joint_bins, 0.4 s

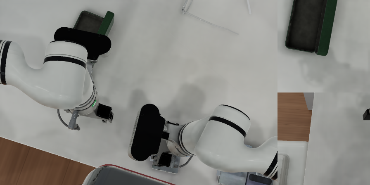R joints 48 111 -142 -90 -130 -73 164, 220 5 41, -1 25 -97, 100 5 0, 49. L joints -49 -85 143 109 117 82 -264, 235 159 92, -1 0 -100, 6 -100 0, 54. Camera 96 16 1017, 22 6 -97, 28 -96 0

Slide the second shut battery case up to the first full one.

127 140 122 151 122 142 121 215 128 128 128 128 128 128 128 233
